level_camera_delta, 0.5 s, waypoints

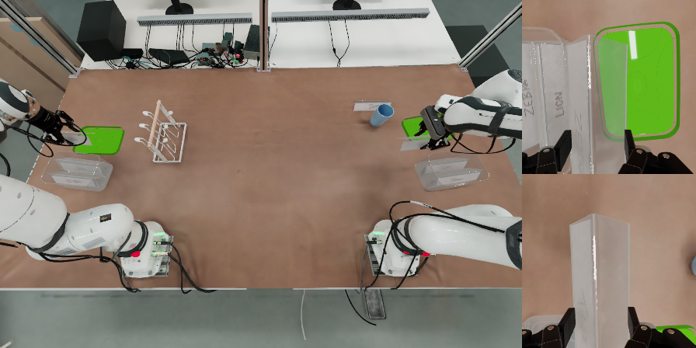R 673 764 433, -4 100 2, -13 -2 99, 60. L -843 776 470, 4 100 -1, 12 1 99, 60. Camera 936, -1 94 35, 100 1 0

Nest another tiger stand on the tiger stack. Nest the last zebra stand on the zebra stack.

R603504477498494496460 L474490414501502505459
